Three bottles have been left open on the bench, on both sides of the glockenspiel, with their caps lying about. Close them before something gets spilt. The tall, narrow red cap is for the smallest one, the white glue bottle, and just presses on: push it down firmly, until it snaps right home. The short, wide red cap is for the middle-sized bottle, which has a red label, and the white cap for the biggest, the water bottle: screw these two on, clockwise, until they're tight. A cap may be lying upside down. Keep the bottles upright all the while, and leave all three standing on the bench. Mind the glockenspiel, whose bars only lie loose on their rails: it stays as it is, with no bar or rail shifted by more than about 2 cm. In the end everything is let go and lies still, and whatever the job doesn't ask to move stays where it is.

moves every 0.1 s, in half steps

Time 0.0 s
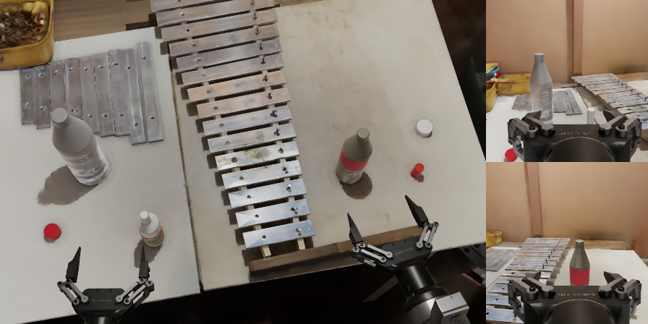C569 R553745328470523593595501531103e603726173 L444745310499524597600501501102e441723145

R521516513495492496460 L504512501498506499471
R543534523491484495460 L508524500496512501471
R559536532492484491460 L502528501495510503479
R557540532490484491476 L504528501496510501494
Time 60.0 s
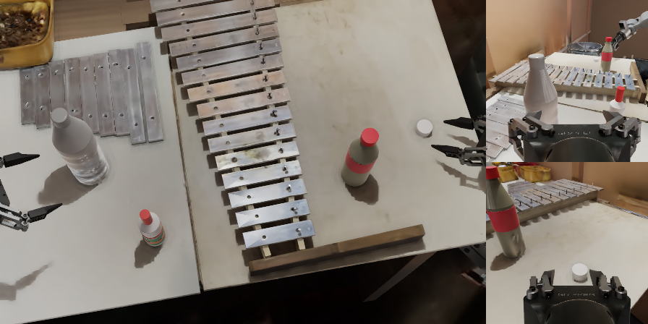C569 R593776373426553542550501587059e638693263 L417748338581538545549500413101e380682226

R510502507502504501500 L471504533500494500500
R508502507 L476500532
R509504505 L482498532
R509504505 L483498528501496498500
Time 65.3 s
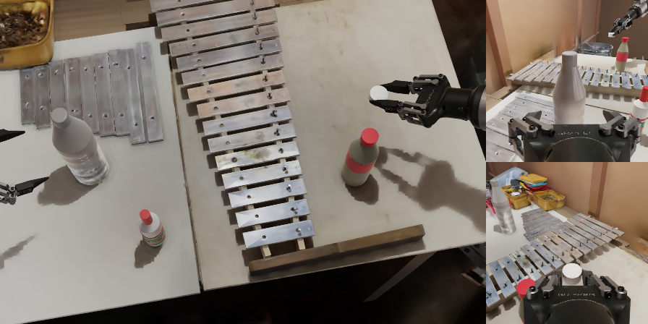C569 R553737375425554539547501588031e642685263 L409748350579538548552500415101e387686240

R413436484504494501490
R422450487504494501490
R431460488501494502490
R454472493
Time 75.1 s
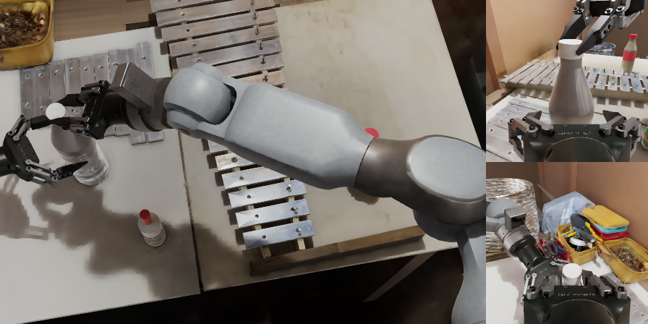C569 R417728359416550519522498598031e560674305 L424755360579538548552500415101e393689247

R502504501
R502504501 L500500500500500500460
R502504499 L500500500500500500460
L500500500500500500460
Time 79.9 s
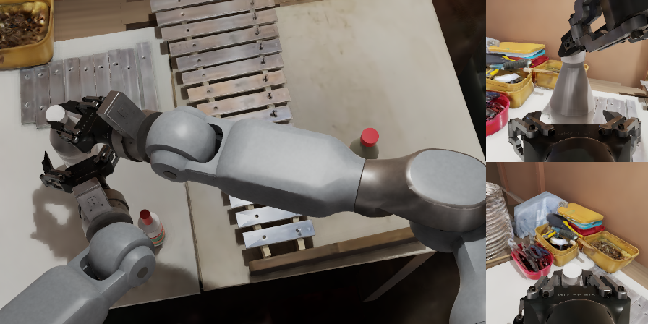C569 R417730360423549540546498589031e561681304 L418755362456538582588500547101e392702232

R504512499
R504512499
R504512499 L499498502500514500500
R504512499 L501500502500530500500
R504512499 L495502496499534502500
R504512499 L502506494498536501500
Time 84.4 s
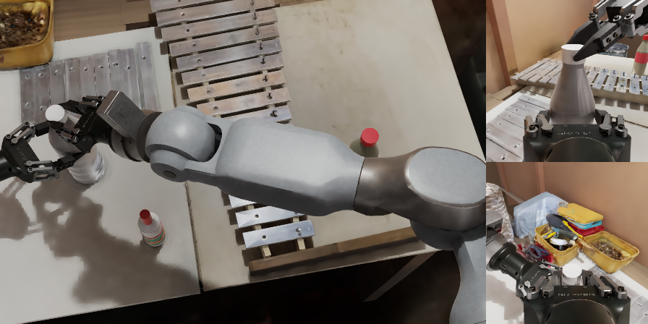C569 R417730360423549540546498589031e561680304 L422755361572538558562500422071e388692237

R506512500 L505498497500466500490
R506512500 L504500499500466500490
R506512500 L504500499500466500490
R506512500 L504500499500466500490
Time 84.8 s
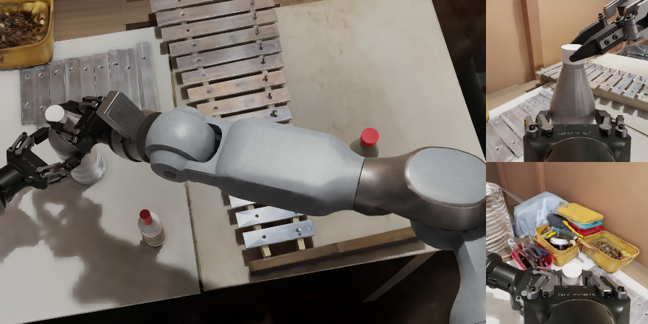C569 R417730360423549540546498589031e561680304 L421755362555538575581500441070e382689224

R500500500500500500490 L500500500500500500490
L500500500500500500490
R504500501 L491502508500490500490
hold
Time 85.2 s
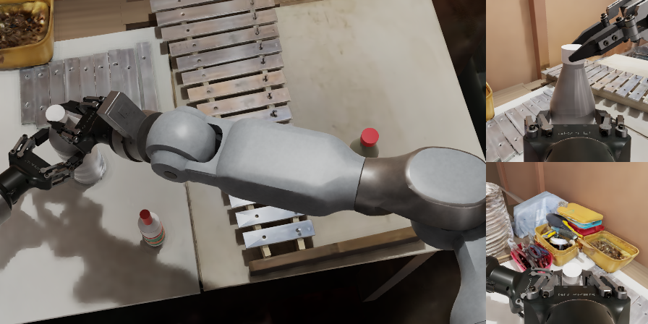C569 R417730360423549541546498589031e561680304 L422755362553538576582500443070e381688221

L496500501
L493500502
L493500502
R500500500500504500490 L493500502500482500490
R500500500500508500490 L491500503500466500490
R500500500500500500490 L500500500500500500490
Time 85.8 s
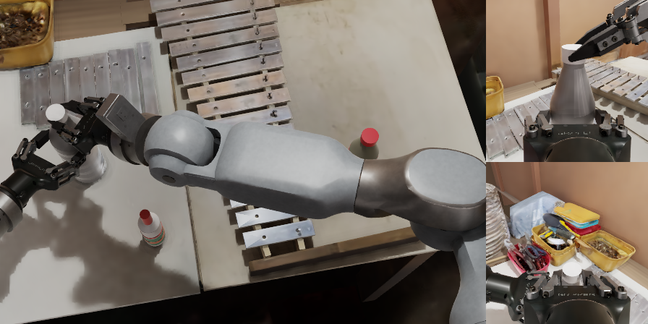C569 R417730360424549542548498588032e561680304 L421755362545538581588500452070e380688218

R500500500500500500490 L500500500500500500490
R501500504 L490502505500490500490
L500500500500494500490
hold
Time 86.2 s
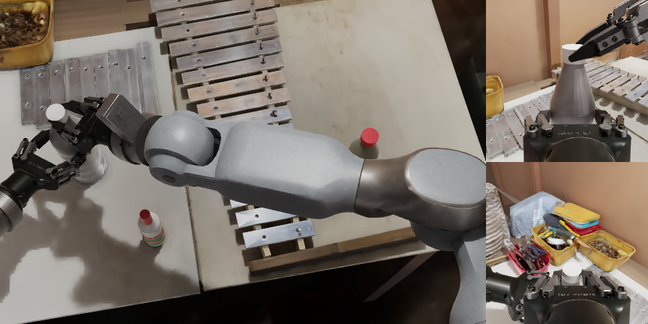C569 R417730360424549543548498588031e561680304 L421755363543538582589499454070e380688218

hold
hold
hold
R499500502500500500520 L498500499500500500532
R499500502500500500520 L498500499500500500532
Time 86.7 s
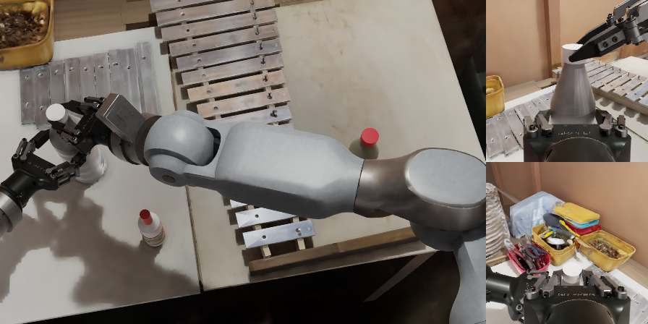C569 R418731360424549543548498588039e561680304 L421755363543538582589500454082e380688218

R499500502500500500517 L500500500500500500528
R496496499500500500505 L504500501500500500510
R496494499 L504500501
R498494499 L504498499
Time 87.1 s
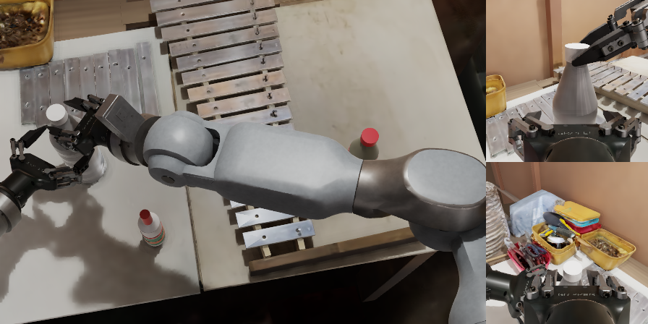C569 R417731360425550543548498588049e561680304 L420755363542538582589500454101e380688218

R499496502 L504498499
L504498499
R514478494 L490488476
R527460485 L477478451
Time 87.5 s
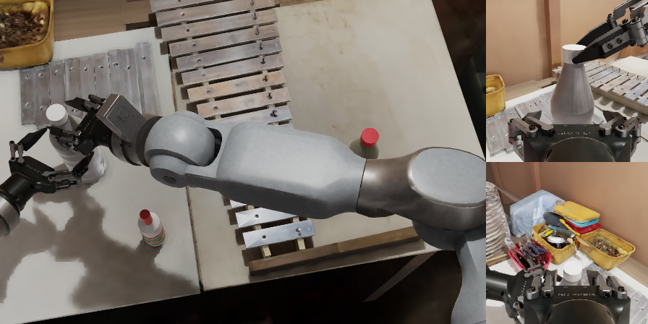C569 R419729359425550543549498587049e562679305 L419754360542538582589499454101e379686215

R525460487 L474478455
R519454485 L481468452
R522442484 L479454444
R518424489 L476434449
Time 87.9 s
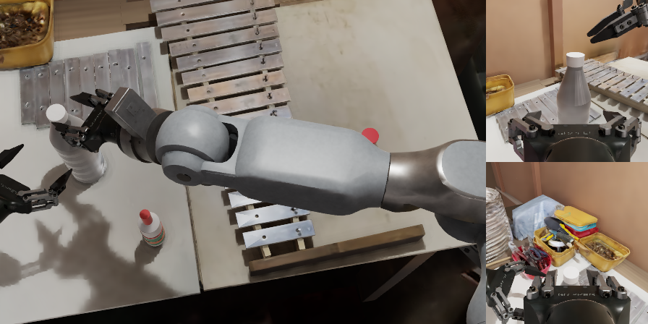C569 R424719357425550543549498587049e569675306 L412746349542538582589500455101e376677206

R515424492 L486422462
R506454495e511466505 L499450481
R502482499e505478504 L504482495
R502504501 L507502498
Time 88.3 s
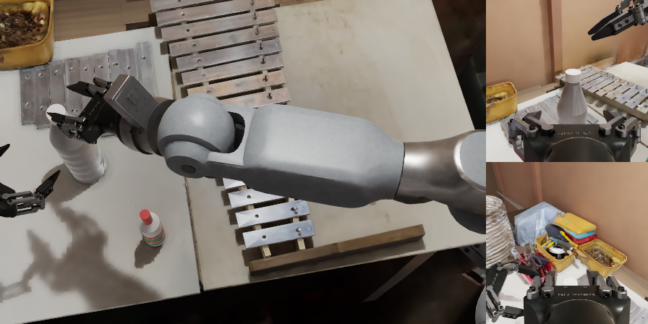C569 R425710356424549543548498588049e571670306 L411738346543538582589500454101e375671200

R502504499
hold
hold
hold
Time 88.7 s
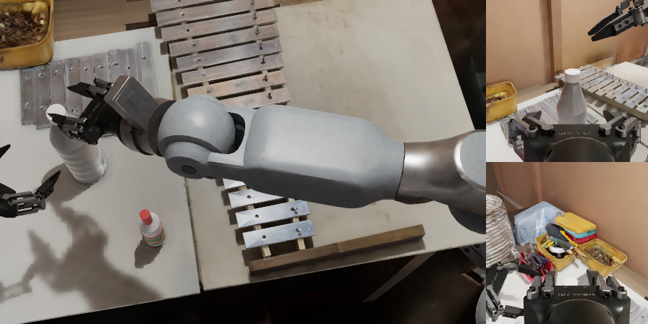C569 R425711356424550543548498588049e571670306 L412738345543538582589500454101e375671200

hold
hold
hold
hold
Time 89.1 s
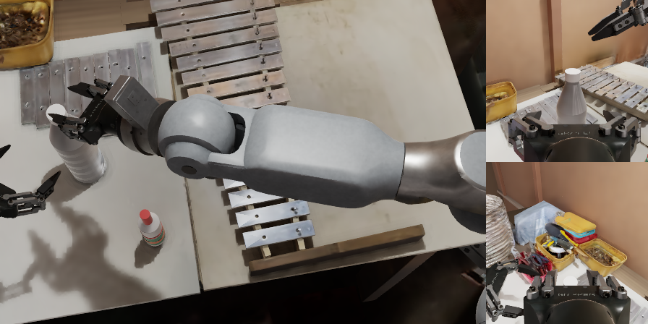C569 R425711356425550543548498588049e571670306 L412738345543538582589500454101e375671200

hold
hold
hold
hold
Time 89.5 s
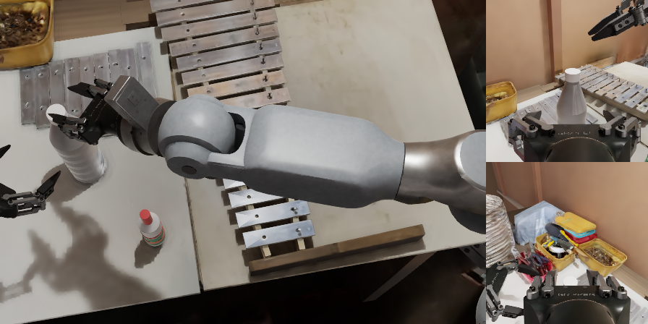C569 R425711356425550543548498588049e571670306 L412738345543538582589500454101e375671200

done
